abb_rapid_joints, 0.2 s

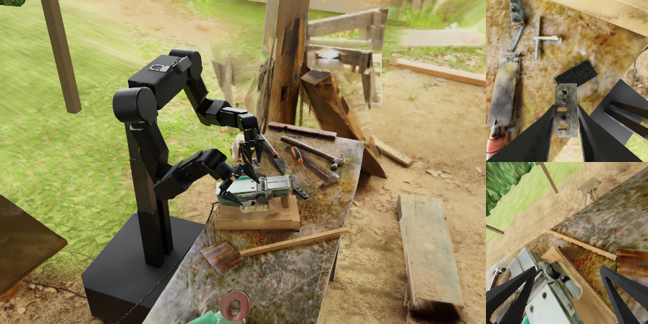R joints -14 -7 -8 -121 -3 -19 81, 441 -236 201, 80 -1 -61, -32 -86 -40, 99. L joints 3 -29 -17 112 36 -23 -75, 335 160 54, 32 -39 -86, -76 -65 1, 34. Camera 862 -1469 1219, -28 78 -56, 94 34 0
T_ROB_R: MoveAbsJ [-13.9,-7.3,-8.4,-120.7,-2.6,-19.4,80.5], vmax, fine, tool0;
T_ROB_R: g_MoveTo 99.4;
T_ROB_L: MoveAbsJ [2.6,-29.1,-16.6,111.8,36.2,-22.7,-75.0], vmax, fine, tool0;
T_ROB_L: g_MoveTo 34.3;

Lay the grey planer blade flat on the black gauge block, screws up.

T_ROB_L: MoveAbsJ [7.6,-33.2,-20.7,107.8,41.0,-30.2,-72.1], vmax, fine, tool0;
T_ROB_L: g_MoveTo 0.0;
